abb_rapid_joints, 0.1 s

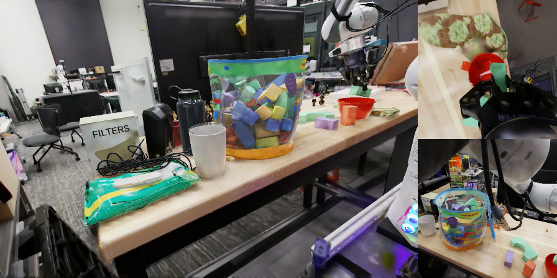R joints -9 8 -37 -115 -12 120 -116, 363 -436 133, -21 -16 -96, -95 26 17, 33. Camera -81 586 269, 83 -46 -33, -51 -86 -8
MoveAbsJ [-8.6,7.9,-37.1,-115.5,-12.1,119.5,-115.6], vmax, fine, tool0;
g_MoveTo 32.6;

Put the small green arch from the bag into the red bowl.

MoveAbsJ [-8.4,8.5,-36.9,-114.9,-12.3,119.6,-115.0], vmax, fine, tool0;
g_MoveTo 0.1;
